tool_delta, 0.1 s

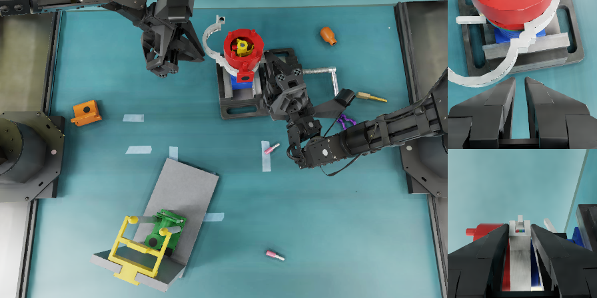R 81 556 313, -32 0 95, 0 100 0, 17. L -60 551 322, 63 77 -7, -8 -3 -100, 7. Camera 673, -2 97 23, 100 2 0

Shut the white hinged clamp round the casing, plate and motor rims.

R500500500500500500486 L507478506492500510499
